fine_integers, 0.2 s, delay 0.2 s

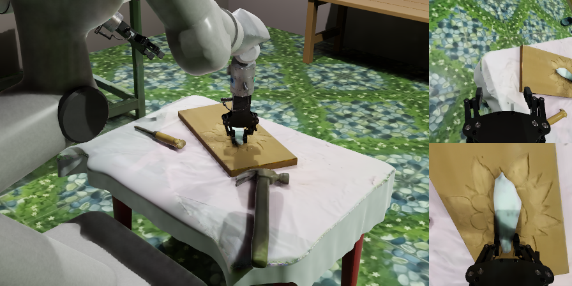R 452 -44 38, 9 10 -99, 78 -63 0, 23. L 485 329 154, 60 -40 -69, -24 -91 32, 69. Camera -418 -835 657, 62 62 -48, 71 -70 1
45176,-4363,3804,-27776,-13300,-1905,2288,48512,32949,15404,25637,-1661,9580,6940

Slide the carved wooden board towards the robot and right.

45643,-4014,3256,-27758,-13307,-1929,1649,48464,34309,16104,25701,-1669,9709,6940
